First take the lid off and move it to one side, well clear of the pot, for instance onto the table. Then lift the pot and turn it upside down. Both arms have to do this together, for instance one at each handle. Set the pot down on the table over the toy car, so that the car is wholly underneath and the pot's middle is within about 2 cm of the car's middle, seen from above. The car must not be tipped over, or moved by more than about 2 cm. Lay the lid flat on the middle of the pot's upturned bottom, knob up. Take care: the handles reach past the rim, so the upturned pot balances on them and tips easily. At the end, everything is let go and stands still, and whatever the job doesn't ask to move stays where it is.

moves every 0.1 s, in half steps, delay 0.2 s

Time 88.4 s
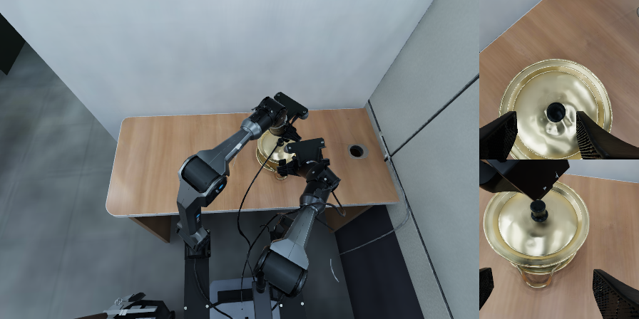C562 R542697352491577563599498516091 L531689376526592530575500434055

hold
hold
hold
hold
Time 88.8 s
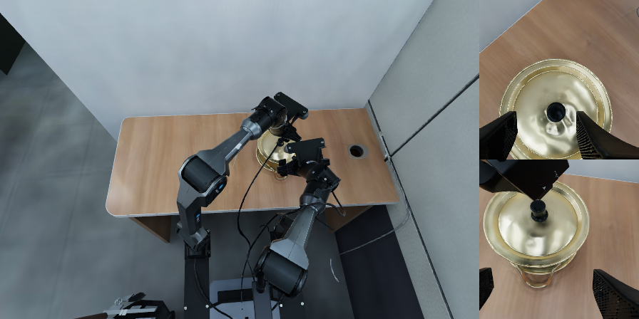C562 R542697352491577563599498516091 L531689376526592530575500434055

done
